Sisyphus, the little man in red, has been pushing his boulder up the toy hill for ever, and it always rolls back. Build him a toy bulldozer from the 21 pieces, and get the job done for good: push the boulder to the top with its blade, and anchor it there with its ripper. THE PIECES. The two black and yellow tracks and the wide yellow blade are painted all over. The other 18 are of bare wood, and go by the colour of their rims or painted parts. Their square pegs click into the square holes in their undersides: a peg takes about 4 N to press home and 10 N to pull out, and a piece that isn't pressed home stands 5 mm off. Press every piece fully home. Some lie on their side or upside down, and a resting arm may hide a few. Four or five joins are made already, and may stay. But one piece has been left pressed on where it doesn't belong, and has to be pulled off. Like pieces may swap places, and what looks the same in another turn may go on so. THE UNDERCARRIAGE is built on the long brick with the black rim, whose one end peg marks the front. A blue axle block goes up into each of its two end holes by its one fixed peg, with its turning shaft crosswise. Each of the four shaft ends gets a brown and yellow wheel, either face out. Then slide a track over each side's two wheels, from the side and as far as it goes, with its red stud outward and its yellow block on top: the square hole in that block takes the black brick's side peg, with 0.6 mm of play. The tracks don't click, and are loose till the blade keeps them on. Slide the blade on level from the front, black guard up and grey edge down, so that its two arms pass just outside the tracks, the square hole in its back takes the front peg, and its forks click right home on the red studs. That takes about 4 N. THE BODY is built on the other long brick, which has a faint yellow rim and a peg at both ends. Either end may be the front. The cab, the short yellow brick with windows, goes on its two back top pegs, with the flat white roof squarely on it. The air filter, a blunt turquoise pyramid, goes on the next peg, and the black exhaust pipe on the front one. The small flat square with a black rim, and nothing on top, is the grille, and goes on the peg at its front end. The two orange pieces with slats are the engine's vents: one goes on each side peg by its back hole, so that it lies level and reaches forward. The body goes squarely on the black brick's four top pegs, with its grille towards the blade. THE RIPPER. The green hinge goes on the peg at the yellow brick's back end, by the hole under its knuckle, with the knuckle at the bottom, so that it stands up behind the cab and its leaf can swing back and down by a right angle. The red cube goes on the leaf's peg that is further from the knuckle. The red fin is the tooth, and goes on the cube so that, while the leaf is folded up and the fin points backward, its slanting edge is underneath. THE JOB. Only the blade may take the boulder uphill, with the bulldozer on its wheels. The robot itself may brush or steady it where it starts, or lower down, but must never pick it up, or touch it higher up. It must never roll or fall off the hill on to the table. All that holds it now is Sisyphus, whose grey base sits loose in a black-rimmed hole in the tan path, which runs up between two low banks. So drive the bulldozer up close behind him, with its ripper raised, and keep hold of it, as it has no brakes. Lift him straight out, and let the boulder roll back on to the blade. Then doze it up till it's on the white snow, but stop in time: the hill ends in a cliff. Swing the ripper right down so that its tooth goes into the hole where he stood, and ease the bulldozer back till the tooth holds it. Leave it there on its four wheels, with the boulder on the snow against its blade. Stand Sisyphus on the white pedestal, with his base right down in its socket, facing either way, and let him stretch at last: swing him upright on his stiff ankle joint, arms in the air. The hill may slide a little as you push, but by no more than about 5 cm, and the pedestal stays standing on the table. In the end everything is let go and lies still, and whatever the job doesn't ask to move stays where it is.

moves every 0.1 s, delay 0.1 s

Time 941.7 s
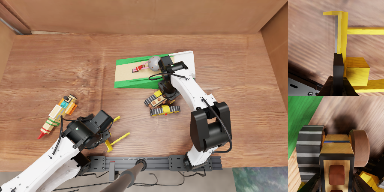C571 R526697321501600498555498416031 L449692269499600506584497554008

R476501479500503501490 L492486501501501502493
R475501478500503501490 L494486502502501501493
R474501477500503501490 L497487504502501500493
R474501477500503501490 L500488505
